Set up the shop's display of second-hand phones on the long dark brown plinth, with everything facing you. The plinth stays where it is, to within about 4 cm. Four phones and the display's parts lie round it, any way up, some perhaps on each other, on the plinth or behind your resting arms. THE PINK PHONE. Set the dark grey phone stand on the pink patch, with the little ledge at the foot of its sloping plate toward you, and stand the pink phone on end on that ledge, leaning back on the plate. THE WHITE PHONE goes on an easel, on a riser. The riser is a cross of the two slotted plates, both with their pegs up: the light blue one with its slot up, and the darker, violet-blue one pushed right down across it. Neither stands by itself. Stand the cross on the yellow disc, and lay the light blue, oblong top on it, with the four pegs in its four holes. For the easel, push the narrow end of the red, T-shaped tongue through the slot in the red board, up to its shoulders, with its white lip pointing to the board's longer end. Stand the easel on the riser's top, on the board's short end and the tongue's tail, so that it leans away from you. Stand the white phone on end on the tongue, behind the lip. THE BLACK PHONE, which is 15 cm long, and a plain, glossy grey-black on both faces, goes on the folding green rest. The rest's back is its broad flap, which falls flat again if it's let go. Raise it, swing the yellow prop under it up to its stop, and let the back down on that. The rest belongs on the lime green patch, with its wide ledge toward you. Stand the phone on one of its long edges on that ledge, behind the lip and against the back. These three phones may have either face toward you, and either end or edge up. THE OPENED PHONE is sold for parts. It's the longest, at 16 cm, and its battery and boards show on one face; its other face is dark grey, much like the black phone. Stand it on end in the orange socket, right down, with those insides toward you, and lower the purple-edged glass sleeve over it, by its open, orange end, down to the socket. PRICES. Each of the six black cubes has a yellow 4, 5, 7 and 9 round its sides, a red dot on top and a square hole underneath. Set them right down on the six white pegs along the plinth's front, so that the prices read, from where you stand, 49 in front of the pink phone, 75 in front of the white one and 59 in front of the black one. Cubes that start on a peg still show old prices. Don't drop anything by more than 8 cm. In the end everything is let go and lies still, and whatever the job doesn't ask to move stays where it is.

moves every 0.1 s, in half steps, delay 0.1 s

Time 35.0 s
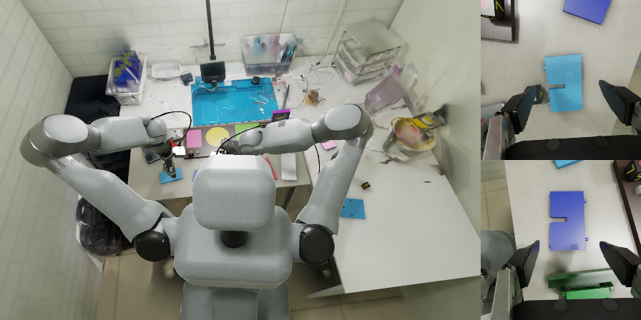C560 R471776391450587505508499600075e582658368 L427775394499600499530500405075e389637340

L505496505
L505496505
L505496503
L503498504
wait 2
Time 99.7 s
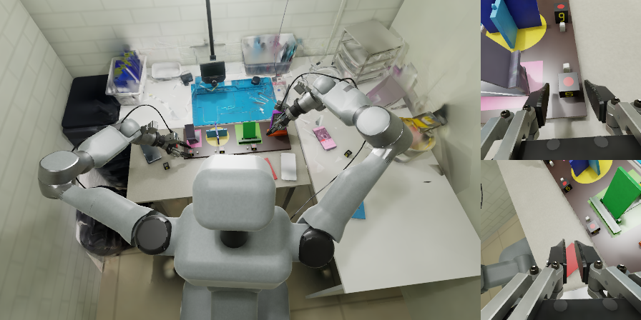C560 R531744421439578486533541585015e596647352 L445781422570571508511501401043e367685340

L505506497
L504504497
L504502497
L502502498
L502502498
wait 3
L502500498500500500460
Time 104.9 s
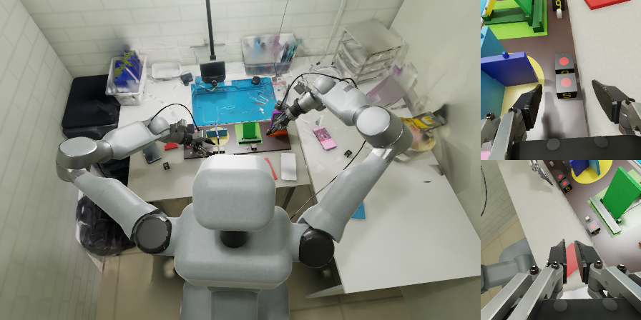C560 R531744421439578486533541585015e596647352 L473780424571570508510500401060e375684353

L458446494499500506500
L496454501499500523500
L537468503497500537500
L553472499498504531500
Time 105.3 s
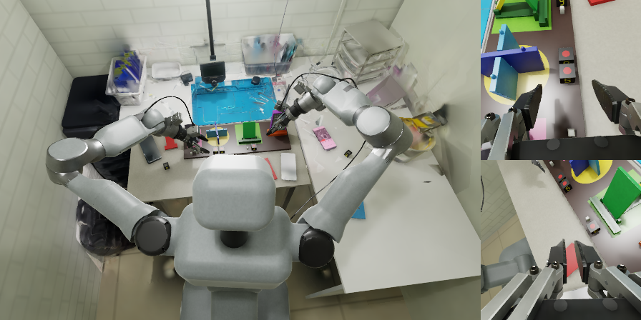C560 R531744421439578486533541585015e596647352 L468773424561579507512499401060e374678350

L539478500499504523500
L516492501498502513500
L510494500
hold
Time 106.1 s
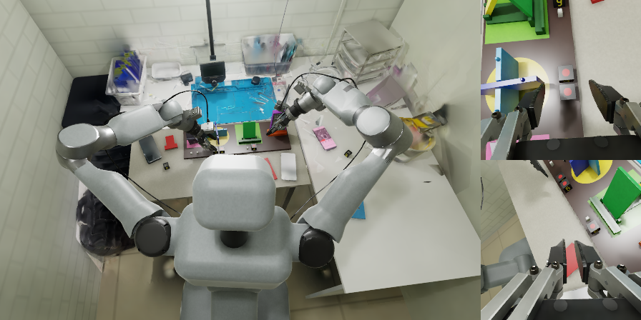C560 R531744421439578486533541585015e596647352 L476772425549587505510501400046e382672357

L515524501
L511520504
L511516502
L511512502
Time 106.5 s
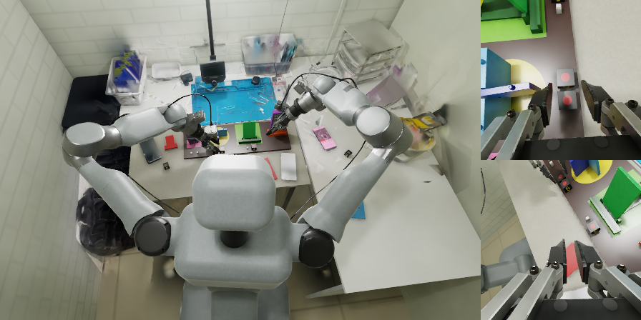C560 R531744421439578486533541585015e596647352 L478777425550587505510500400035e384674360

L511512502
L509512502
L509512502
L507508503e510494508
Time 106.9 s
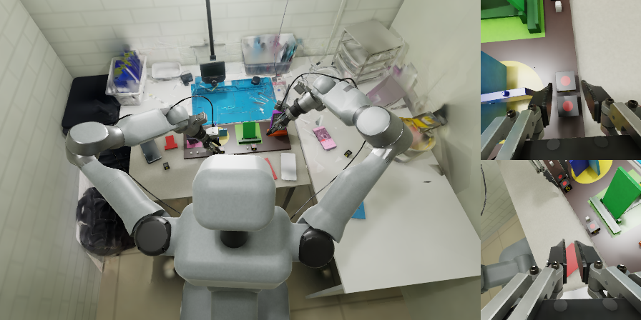C560 R531744421439578486533541585015e596647352 L480780425550587505510500400035e385675362

L504504501e507492505
hold
hold
L500498502
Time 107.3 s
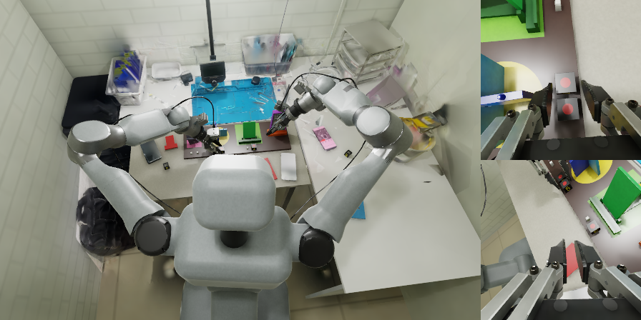C560 R531744421439578486533541585015e596647352 L481781425550587504510499400035e386675363

L500498502
L502498502
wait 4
L500500500500500500465
L500500500500500500465
L500500500500500500477
L500500500500500500477
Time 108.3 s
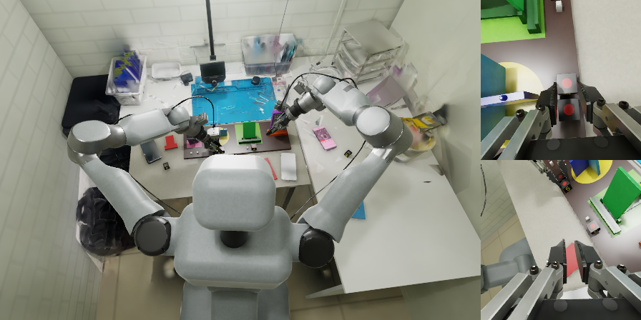C560 R531744421439578486533541585015e596647352 L481781425550587505510500401024e386675363

L500500500500500500477
L500482500
L500464500
L498450498500494500490
L493446495500486500490
L480466494502468500490
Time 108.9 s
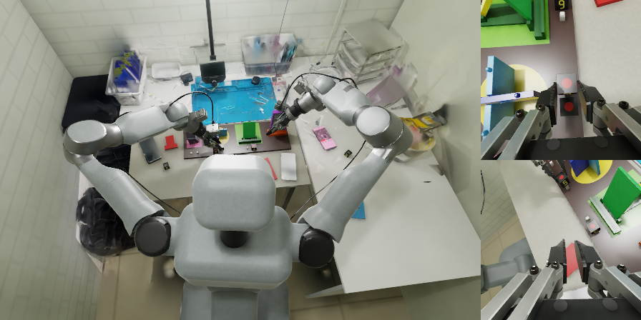C560 R531744421439578486533541585015e596647352 L480773425549587506514499401024e384672360

L472488491502452500490
L467502480498448498490e462494453
L471502479498448498490e473488459
L464504483498448502490
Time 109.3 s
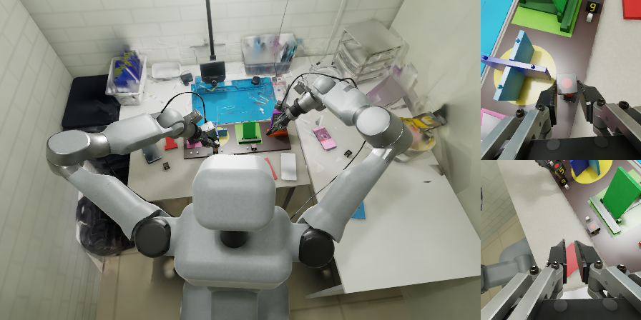C560 R531744421439578486533541585015e596647352 L474770426544586525549500413024e376672351

L468504482500446500490
L472502481500448500490
L473504479498448500490e502478491
L472500483500448500490e511468502
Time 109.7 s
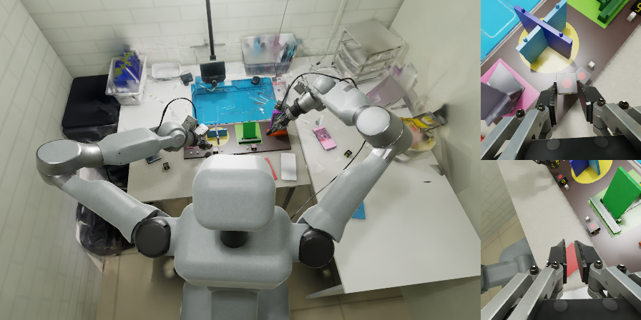C560 R531744421439578486533541585015e596647352 L465770425530586541581500441024e372673345

L466502484500448502490
L469504486500446500490
L472504485500448500490
L472502485500450500490
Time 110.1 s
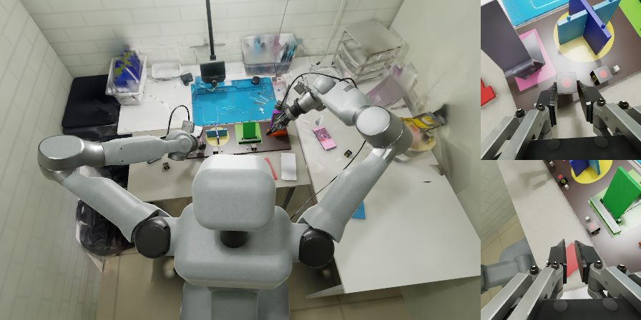C560 R531744421439578486533541585015e596647352 L457770424510586550598500480024e375669348

L473502487500452500490
L486520491498470498490
L499540494498486498490
L497530496500494500490
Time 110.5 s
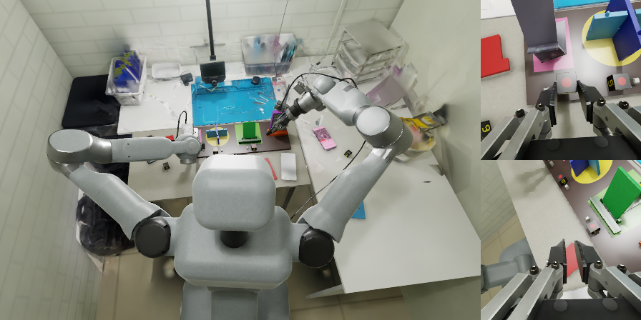C560 R531744421439578486533541585015e596647352 L453772422496586551600499509024e379670353

L497514496
L500504498
L499502496
hold
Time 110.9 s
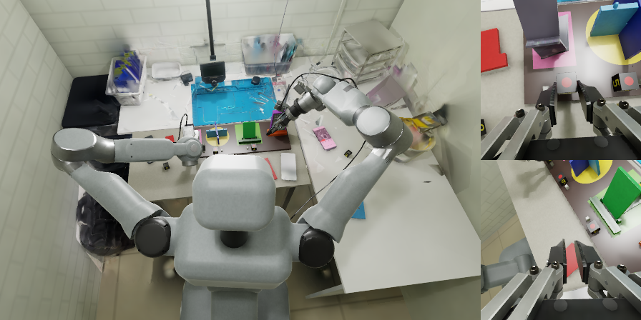C560 R531744421439578486533541585015e596647352 L452775422495586551599500510024e380671355

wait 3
L500508498492500500490
L498516498484498499490
L500514508491498498490
L502512508
L500512500
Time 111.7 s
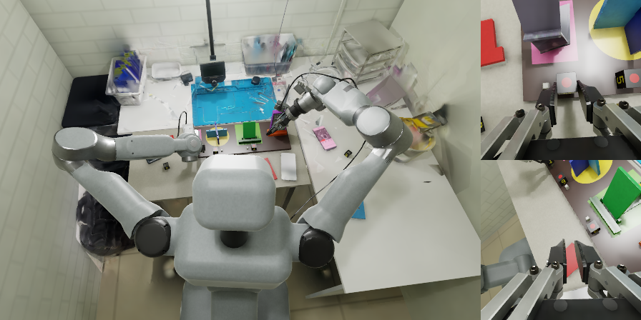C560 R531744421439578486533541585015e596647352 L452778422495589545599500511024e380671355

L500514500
L500518500e499520504
L500516498e497520505
L500508498
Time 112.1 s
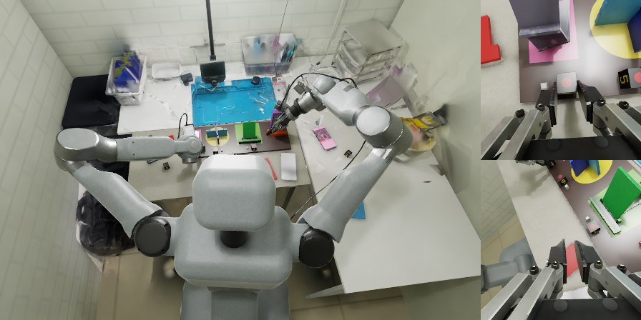C560 R531744421439578486533541585015e596647352 L452780422496589545599500511024e380673356

hold
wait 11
L500502498500500500519
L500502498500500500519
L500502500500500500516
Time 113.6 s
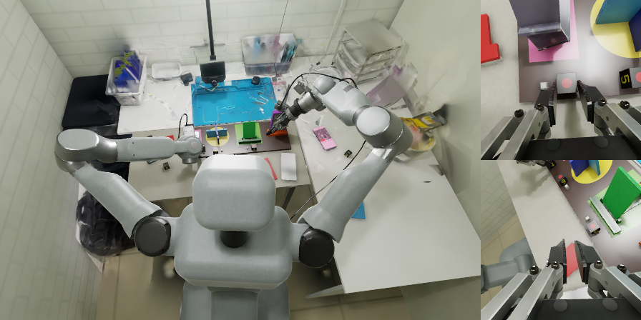C560 R531744421439578486533541585015e596647352 L452781422495589545599500511031e380674356

L502498502500500500505
hold
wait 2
L501480494
L503462483
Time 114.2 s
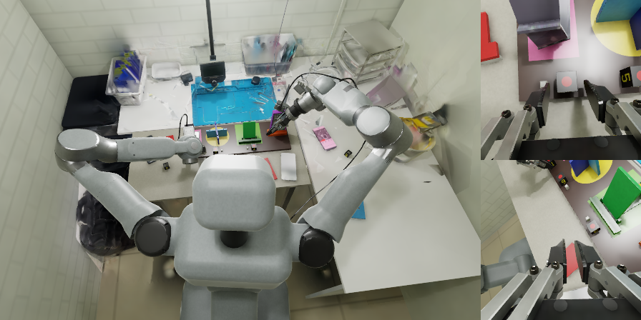C560 R531744421439578486533541585015e596647352 L452780421495590544599500511041e380674356

L514444477500508500500
L523438473502514500500
L549460492504532499500
L573488506502552500500
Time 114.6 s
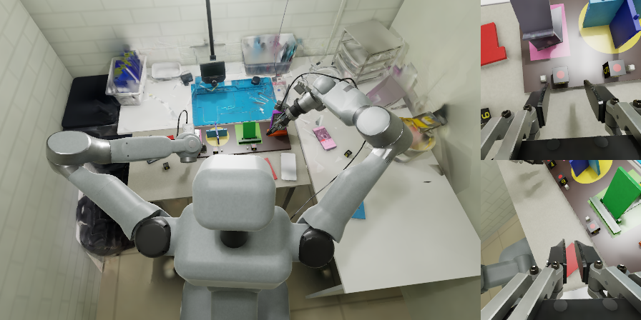C560 R531744421439578486533541585015e596647352 L456771418499589545600500502041e378671352

L576502513502556500500e506506511
L571502518502552500500e509506514
L573504516500552498500
L571502518500552498500
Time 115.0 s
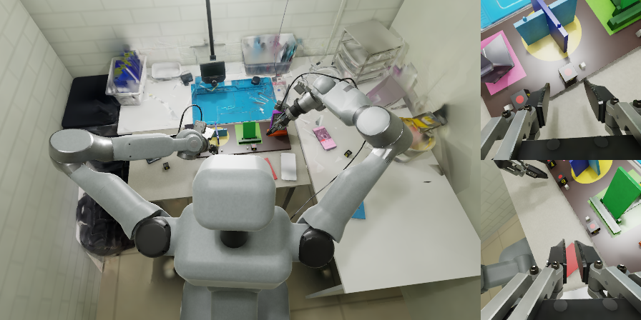C560 R531744421439578486533541585015e596647352 L473770420518588543592499462041e380670354

L569504521502552500500
L571504520502552500500e544470536
L571504518500552500500e557460539
L564502524502552502500
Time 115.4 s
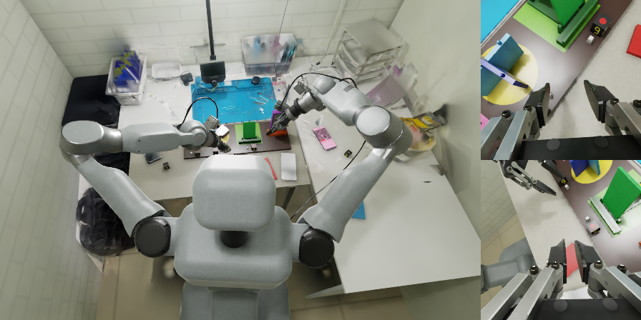C560 R531744421439578486533541585015e596647352 L490770422536588532569498428041e387668361

L564504526504552501500
L566506523502552500500e579468545
L568504523502550500500e591464545
L555502530505546503500
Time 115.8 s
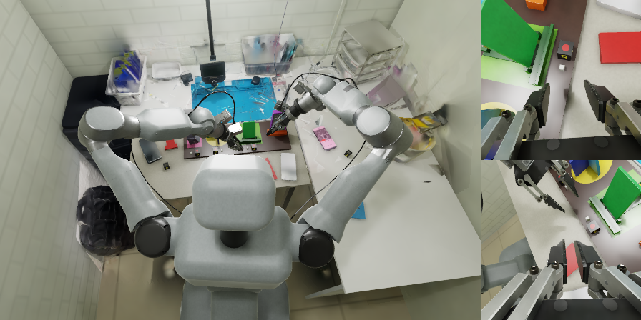C560 R531744421439578486533541585015e596647352 L505771424547587516534499406041e400663369

L544502524502534502500
L533504520502524500500
L515504511500512500500
L501504506e513494503
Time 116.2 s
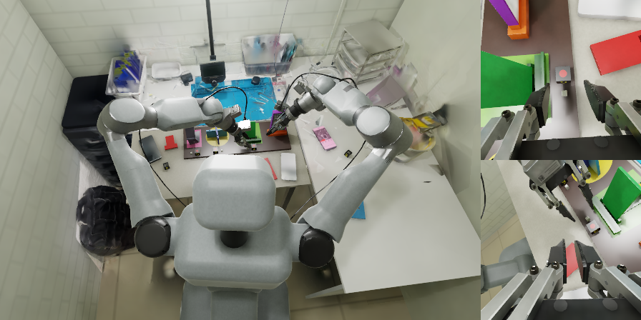C560 R531744421439578486533541585015e596647352 L514771428549587506511501401041e412661375

L496502503
hold
hold
hold
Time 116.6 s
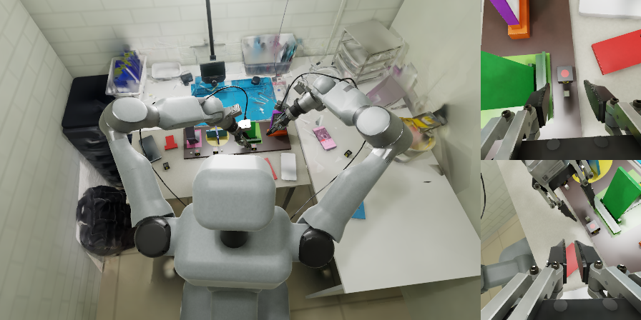C560 R531744421439578486533541585015e596647352 L514771428549587506511500401042e414661376

hold
L511518502500500500494
L519532502500502500494
L518536500500502500495
L513528503
L511522502
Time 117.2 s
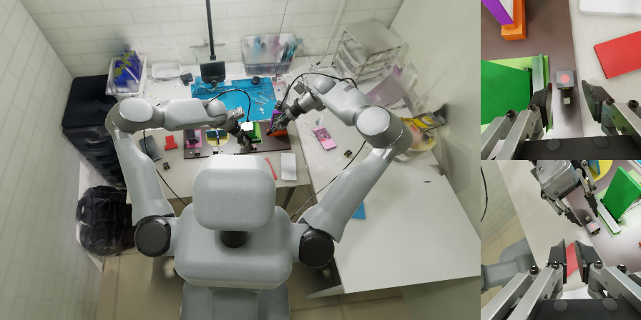C560 R531744421439578486533541585015e596647352 L517776429549587505510500401036e417664378

L509520502
L509516502
L509514502
L509514502
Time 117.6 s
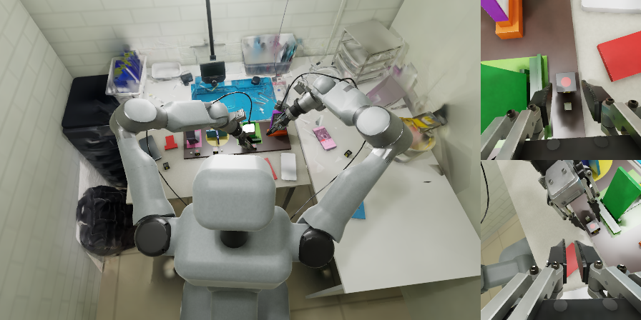C560 R531744421439578486533541585015e596647352 L519780429549587505510500401036e418666379

L509514502
L506512501
L504506501
hold
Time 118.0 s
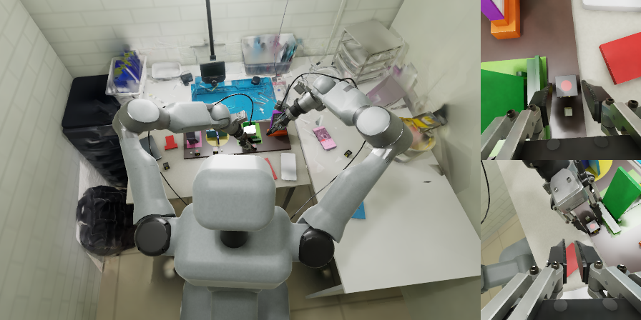C560 R531744421439578486533541585015e596647352 L520782429549587505510500400036e420668380

hold
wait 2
L500502500500500500464
L500500500500500500464
L500500500500500500477
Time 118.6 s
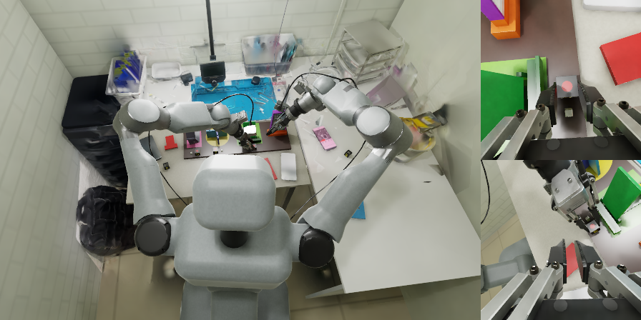C560 R531744421439578486533541585015e596647352 L520782429549587505510500401024e420668380

L500500500500500500477
L500500500500500500477
L500484500
L500466500
L491446498
L483436497
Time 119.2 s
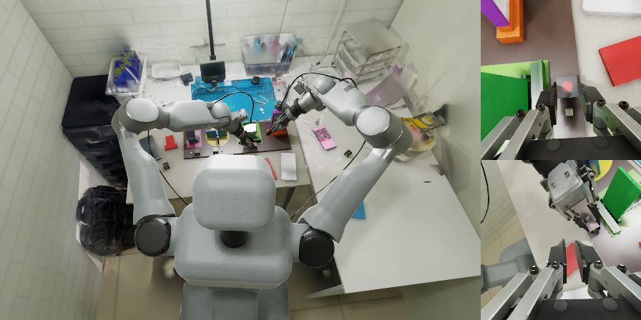C560 R531744421439578486533541585015e596647352 L520778429549587505510501401024e418665379

L443444493
L407454486
L381470486
L382476483
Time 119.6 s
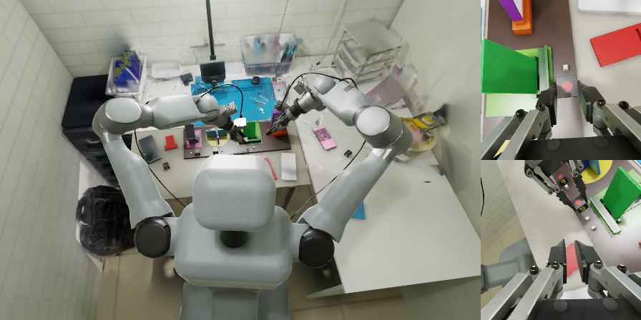C560 R531744421439578486533541585015e596647352 L506768428549587506510501401024e408659372

L380486482
L378492482
L378500484
L380504484
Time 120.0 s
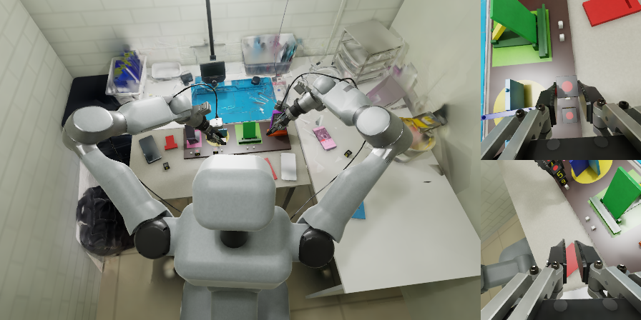C560 R531744421439578486533541585015e596647352 L481765425549587506510501400024e392657360

L380512484
L380518484e437528443
L387528486e445534450
L396534491
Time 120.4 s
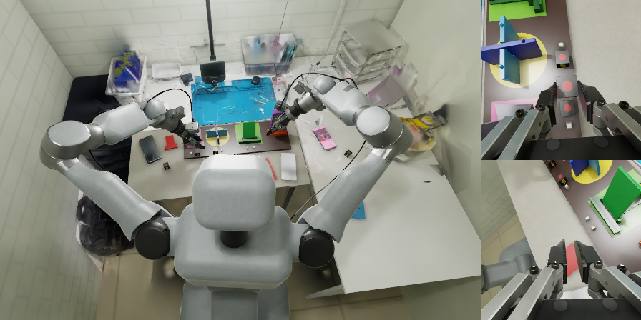C560 R531744421439578486533541585015e596647352 L457768422549587505509501400024e380660350

L435544493
L469550496
L491530496
L495512497
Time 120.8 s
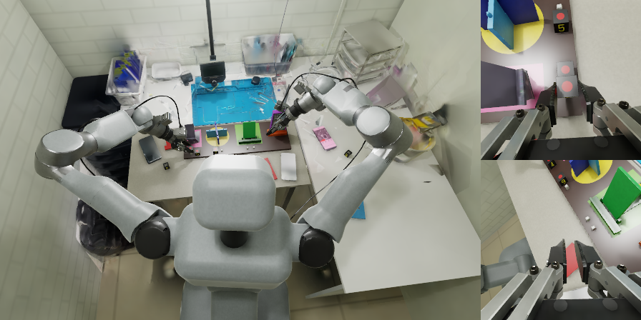C560 R531744421439578486533541585015e596647352 L446776421549587505510501400024e375665346

hold
hold
L500508500500500502490
L500514500
L500512498498500502490
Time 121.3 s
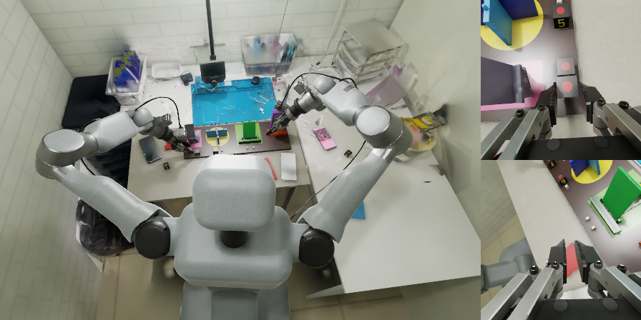C560 R531744421439578486533541585015e596647352 L446777422549587506510501401024e376665347

L500512498
L500514500
L500512498
L500510498
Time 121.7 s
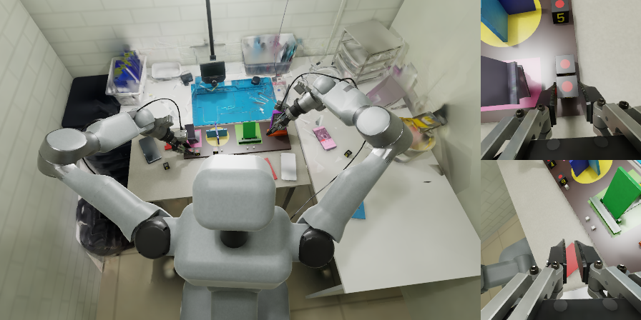C560 R531744421439578486533541585015e596647352 L446780421548588505510500401024e376666348

L500512500
L498512500
L500506498
hold
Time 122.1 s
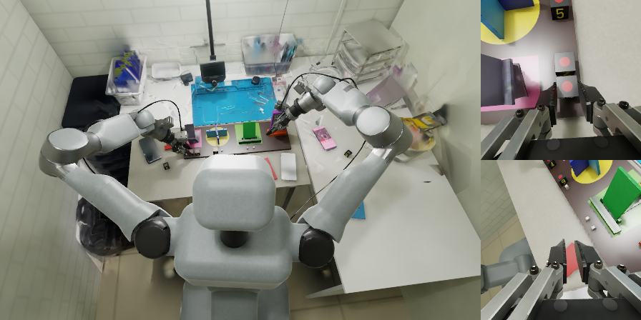C560 R531744421439578486533541585015e596647352 L446782421548588505510500401024e377666349

hold
hold
R500500500500502500540 L500500498500500500519
R500500500500502500540 L500500498500500500519
R502498500500500500533 L500500500500500500516
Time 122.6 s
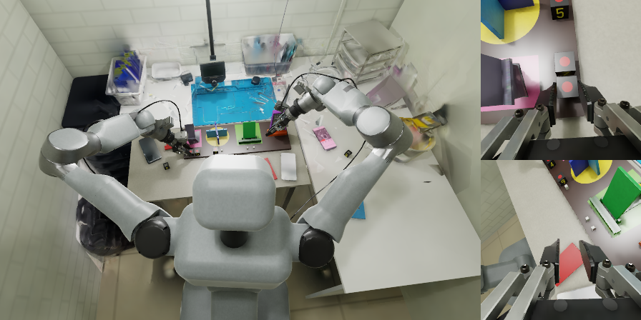C560 R531744421439578486533541585036e596647352 L446782421548588505510500401031e377667349

R502500502500500500514 L500500500500500500505
R502500502500500500505
hold
hold
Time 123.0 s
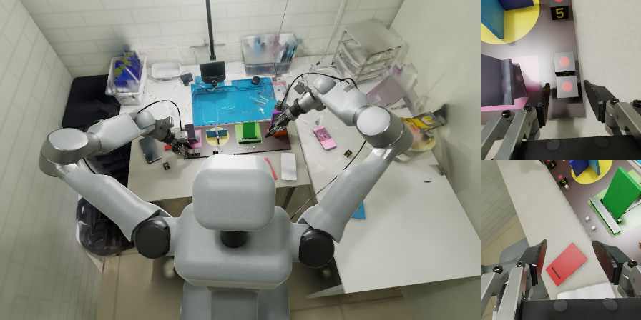C560 R531744421439578486533541585059e596647352 L446782421548588505510500401041e376666348

hold
R523502493500500488500 L492488500
R544504485500498478500 L485476499
R574504473501492463500 L479462498
R598508462498490451500 L477456497
R609510455499486447500 L479460498
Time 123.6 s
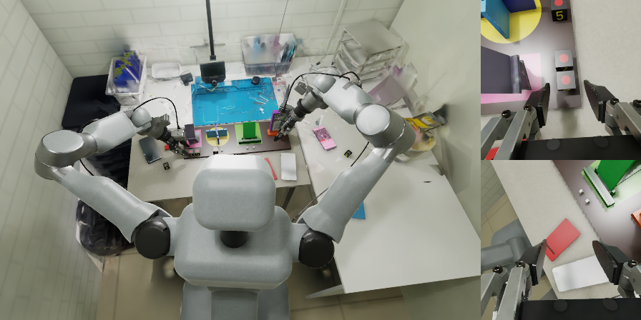C560 R544746417457589484538534586059e593641349 L442776421548588505510500401041e375665345

R616516450501482447500e440436476 L482466500
R618524447502478451500e442442475 L489482498
R621526445502474451500 L496494501
R617530442503470454500
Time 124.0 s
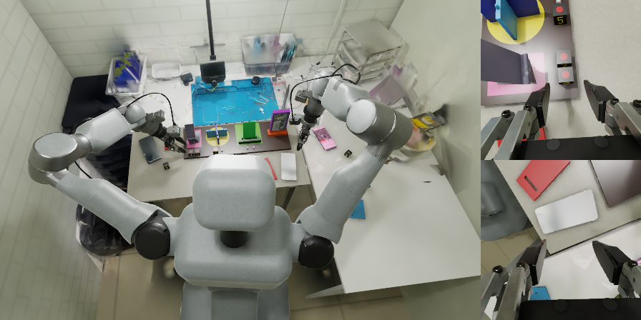C560 R569750408497598483535517592059e583629344 L440771421548587505510501400041e373664342

R610532441504466458500
R610536439505464462500
R610538437503462465500
R607542433503462467500
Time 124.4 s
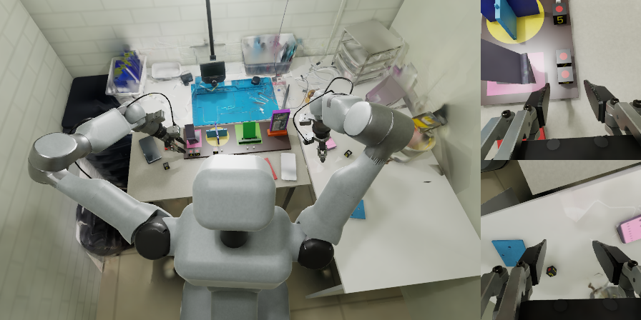C560 R594757398531595492513504599059e579624339 L440771421548588505510501400041e373664342

R605544434503462467500e512494481
R604548428504462469500e516502491
R600552429504462471500
R597554425502468471500
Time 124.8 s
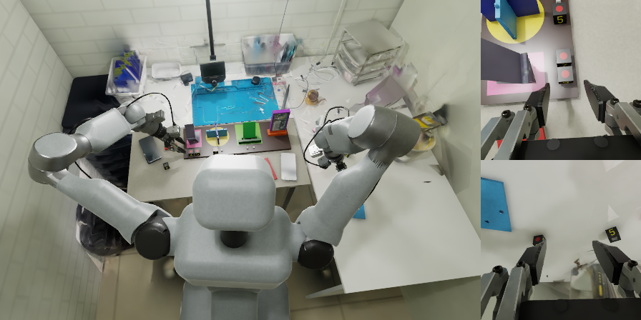C560 R618765389554584511483498599059e581623337 L440771421548588505510500401041e373664342

R591560424503470473500
R571552437502478479500
R550542445499486486500e497540554
R525522474500494492500e482522540
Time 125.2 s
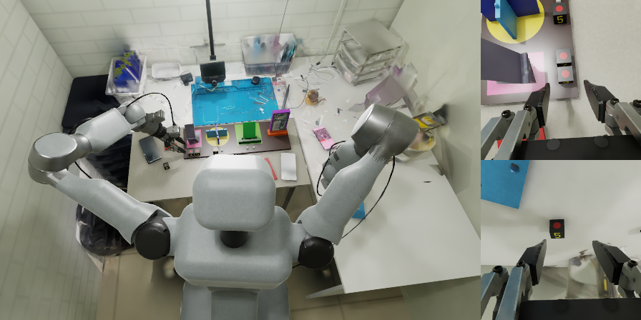C560 R635775378564572527463498593059e585629343 L440771421548588505510500401041e373664342

R509508482
hold
hold
hold
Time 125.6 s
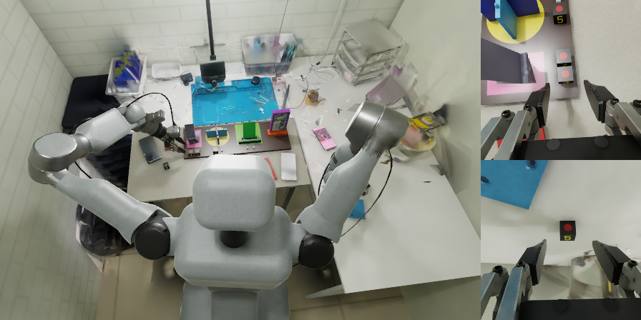C560 R637777376566570527462500593059e583632347 L440771421548588505510500401041e373664342

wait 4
R513514505500500500483
R524526509500500500483
R527526511500502500488e489526535
R522520508e475522538
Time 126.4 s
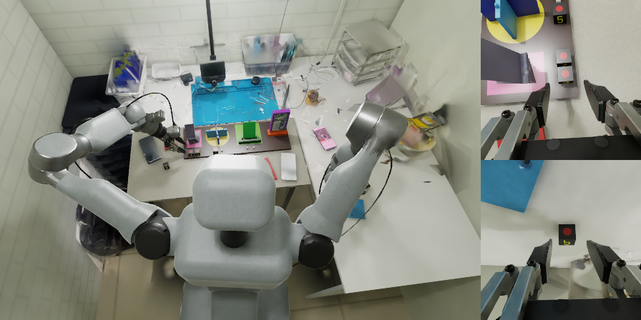C560 R639780377566571527462499593044e584635349 L440771421548588505510500401041e373664342

R520514508
R519514502
R515512503e482514522
R513512503e475514526
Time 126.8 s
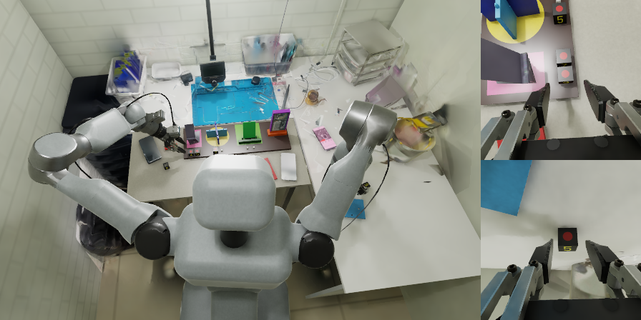C560 R643783378566570527463499593043e582638355 L440771421548588505510500401041e373664342

R515508503
R515510501
R511508502
R506504501e484506513
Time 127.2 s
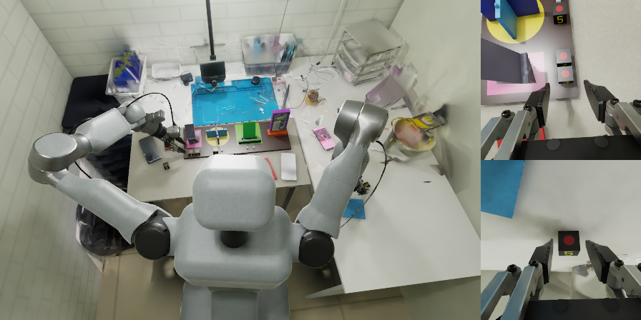C560 R645785379566570527463500593043e579641358 L440771421548588505510500401041e373664342

Re482504512
R504500501
R504500499
hold
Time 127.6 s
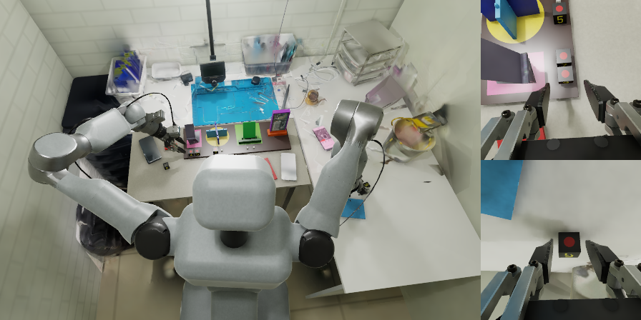C560 R645786379566570527463500593043e578642360 L440771421548588505510500401041e373664342

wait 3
R500500500500500500460
R500500500500500500460
R500500500500500500470
R500500500500500500477
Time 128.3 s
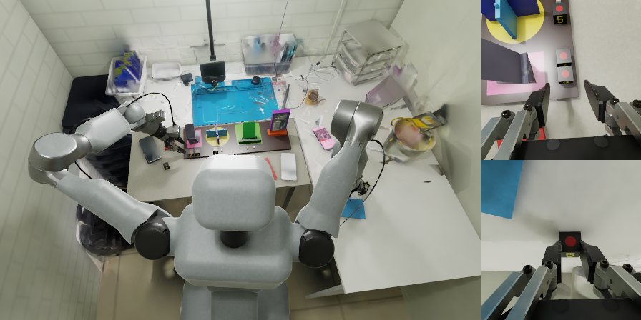C560 R645786379566570527463500593023e577641359 L440771421548588505510500401041e373664342

R500500500500500500477
R500500500500500500477
R500478500
R500458500
R472448512506508509490
R441450520512518520490
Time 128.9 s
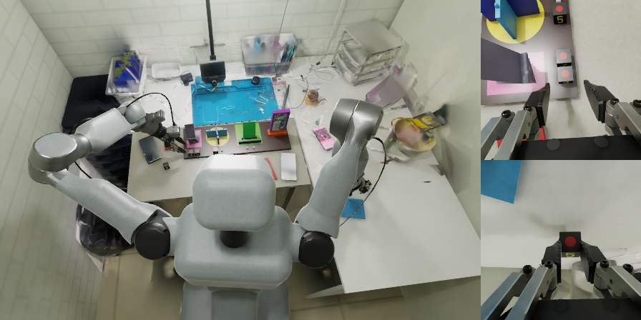C560 R644781379565571526464499593024e575637356 L440771421548588505510500401041e373664342

R404466542520526529490
R383486548524532536490
R372496553524532540490
R374494554524532538490
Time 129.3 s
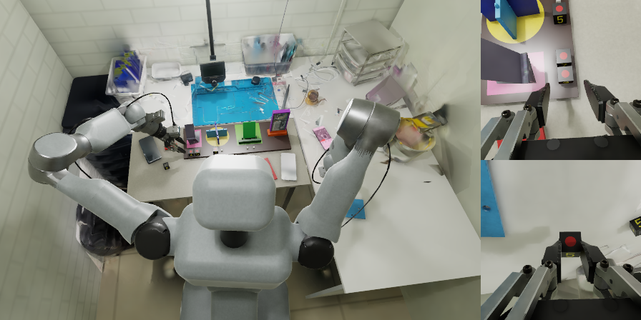C560 R625776385554581523488481597024e576626344 L440771421548588505510500401041e373664342

R375494556524532538490
R376494554524532538490
R376492552524532538490
R376492552524532538490e509502494
